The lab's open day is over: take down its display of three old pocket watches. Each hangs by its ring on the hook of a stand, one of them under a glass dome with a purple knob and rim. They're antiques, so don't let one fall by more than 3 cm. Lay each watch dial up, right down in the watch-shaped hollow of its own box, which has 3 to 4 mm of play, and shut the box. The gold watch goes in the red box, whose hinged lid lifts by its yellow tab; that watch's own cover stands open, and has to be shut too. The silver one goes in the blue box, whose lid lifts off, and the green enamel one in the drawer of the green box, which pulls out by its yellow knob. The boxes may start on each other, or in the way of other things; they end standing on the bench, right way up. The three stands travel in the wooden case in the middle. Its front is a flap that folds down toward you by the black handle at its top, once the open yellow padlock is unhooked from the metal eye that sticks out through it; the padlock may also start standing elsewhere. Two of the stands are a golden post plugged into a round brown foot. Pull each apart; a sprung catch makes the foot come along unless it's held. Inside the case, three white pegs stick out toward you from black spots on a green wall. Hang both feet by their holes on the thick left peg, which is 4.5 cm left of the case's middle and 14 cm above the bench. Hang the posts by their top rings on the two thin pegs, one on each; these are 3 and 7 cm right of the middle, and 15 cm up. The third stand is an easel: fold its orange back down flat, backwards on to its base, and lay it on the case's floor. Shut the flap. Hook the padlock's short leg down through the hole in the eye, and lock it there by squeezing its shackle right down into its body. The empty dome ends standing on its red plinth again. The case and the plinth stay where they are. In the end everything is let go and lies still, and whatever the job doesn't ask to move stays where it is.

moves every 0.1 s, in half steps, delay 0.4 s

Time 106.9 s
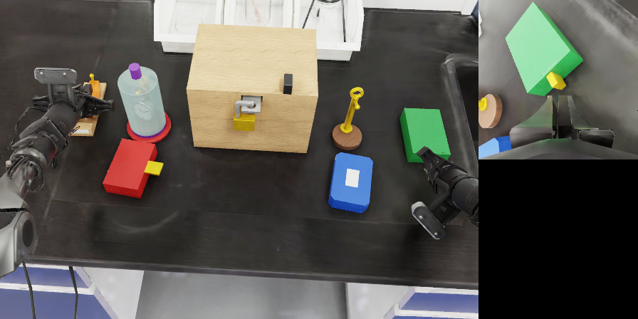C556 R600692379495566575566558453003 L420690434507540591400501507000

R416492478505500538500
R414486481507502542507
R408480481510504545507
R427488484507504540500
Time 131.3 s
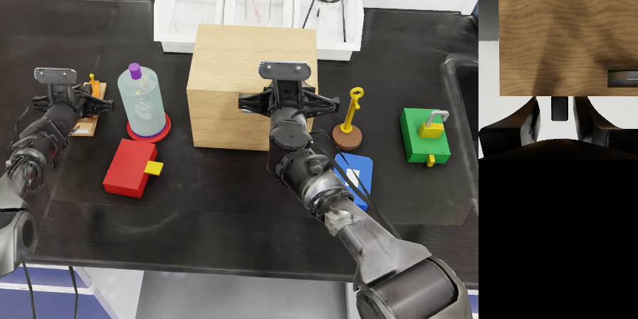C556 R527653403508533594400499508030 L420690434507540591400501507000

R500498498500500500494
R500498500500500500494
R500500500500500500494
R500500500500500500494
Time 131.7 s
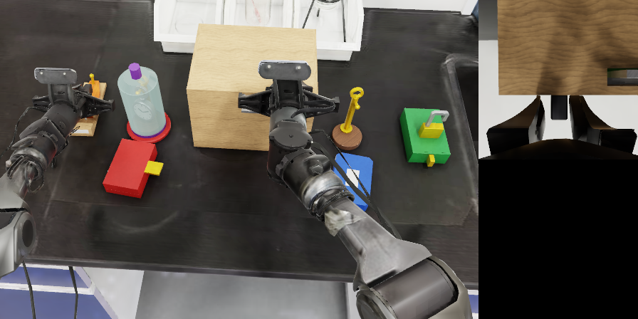C556 R527653403508532594400499508022 L420690434507540591400501507000

R500498500500500500495
R500498500500500500495
R500500500500500500495
R498502478496500500507
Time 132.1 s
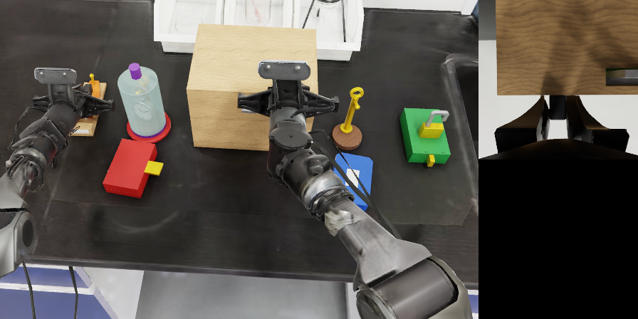C556 R527653403507532594400499508016 L420690434507540591400501507000

R497502458492500501500
R495508438486500501500
R494510426484502501500
R494518416482502501500
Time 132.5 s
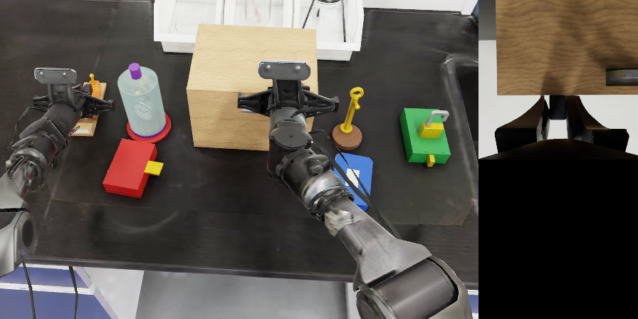C556 R527653402507533594400499507016 L420690434507540591400501507000

R495522410482504501500
R495520432486504501500
R495526434486502501500
R495534430484502501500
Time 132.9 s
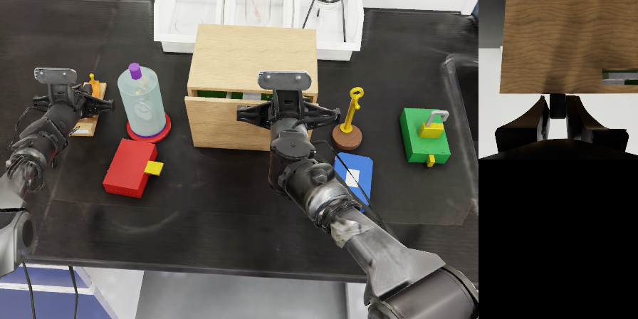C556 R526654394506539592400500506015 L420690434507540591400501507000

R497532440486502501500
R497540438484504501500
R495550432482504499500
R498544444486504499500
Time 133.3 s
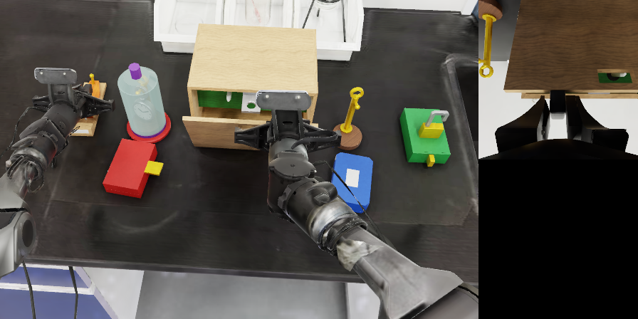C556 R525657381505547588400500506015 L420690434507540591400501507000

R500554444484504499500
R499564440482504499500
R500556448484504499500
R500566448482504499500
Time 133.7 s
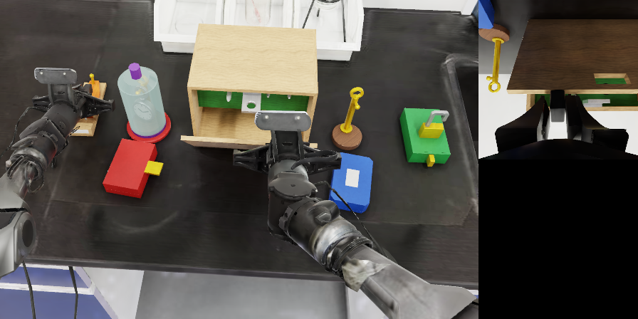C556 R525661372505553585400499506015 L420690434507540591400501507000

R500578446480504500500
R500570452482504499500
R500580454480504500500
R500592452478504500500
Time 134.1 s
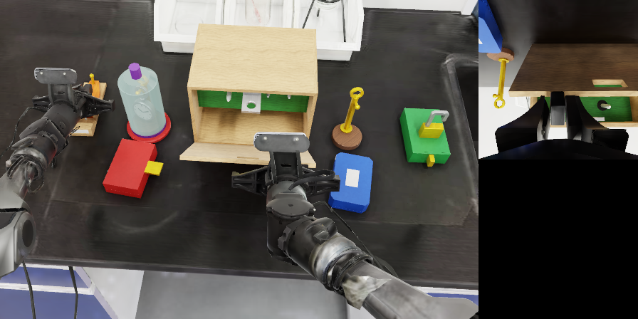C556 R524667365505558581400499506015 L420690434507540591400501507000

R501586458480504500500
R503600458478504500500
R503608462478504498500
R503604464478504498500
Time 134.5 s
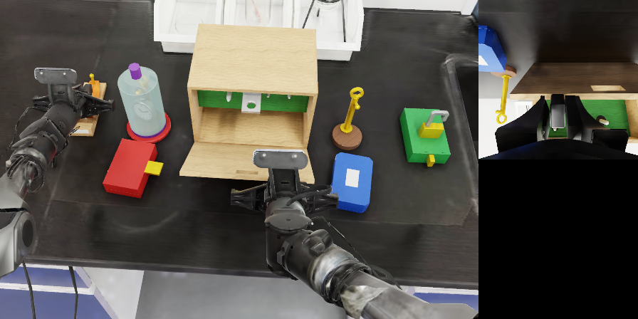C556 R524674359504563578400499506015 L420690434507540591400501507000

R502604470478504498500
R502600474480502498500
R502594478480504498500
R505586482482504497500
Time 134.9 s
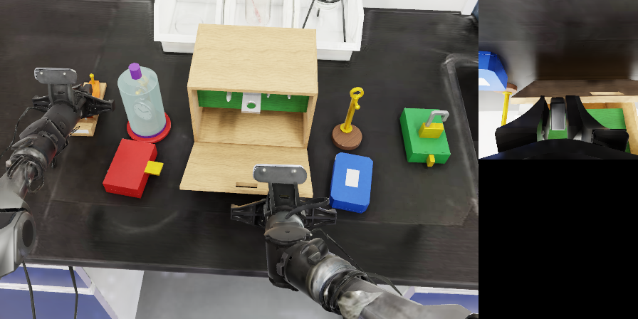C556 R523680355504567574400498507015 L420690434507540591400501507000

R505578486484504497500
R505570488486504499500
R505568488486502499500
R505564490488502499500
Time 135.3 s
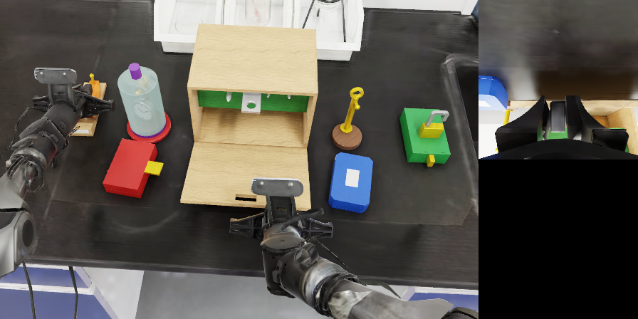C556 R523689352505571570400499507015 L420690434507540591400501507000

R505562490488502499500
R505562490488504499500
R505556492490504499500
R505548492490504499500
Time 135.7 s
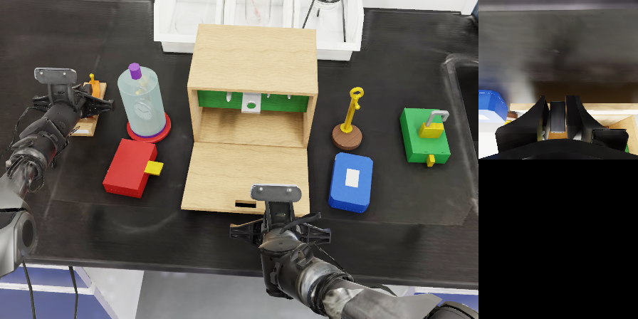C556 R523693351505574568400500507015 L420690434507540591400501507000

R508542493492504499500
R506538494492502499500
R506538494492502499500
R506538494492502499500
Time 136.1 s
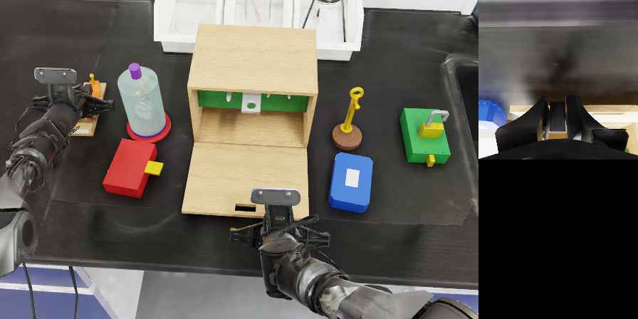C556 R523696351505575566400500507015 L420690434507540591400501507000

R506532494494504498500
R506520496
R504510496
R504508496
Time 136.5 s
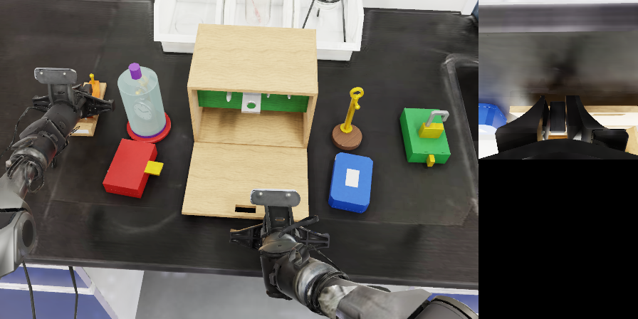C556 R523698350504576565400500507015 L420690434507540591400501507000

R504508498
R504508496
R504508496
R504508496
